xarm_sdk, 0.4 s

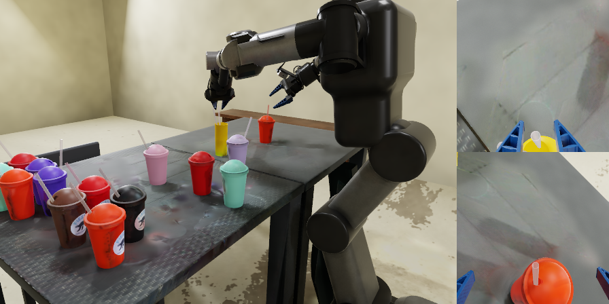R 476 -318 225, 72 28 -64, 62 -67 41, 100. L 603 -66 210, 49 -49 -72, -66 -75 6, 23. Camera -309 1040 459, 58 -75 -30, -79 -62 1
right.set_servo_cartesian([476.1, -318.4, 225.4, 147.6, -40.8, 65.6])
right.set_gripper_position(843)
left.set_servo_cartesian([603.1, -66.3, 210.4, 175.6, -43.7, -38.3])
left.set_gripper_position(198)

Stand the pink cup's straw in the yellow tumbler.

right.set_servo_cartesian([476.1, -318.4, 225.5, 147.6, -40.8, 65.5])
right.set_gripper_position(849)
left.set_servo_cartesian([583.0, -50.5, 245.1, 175.7, -43.6, -38.1])
left.set_gripper_position(272)
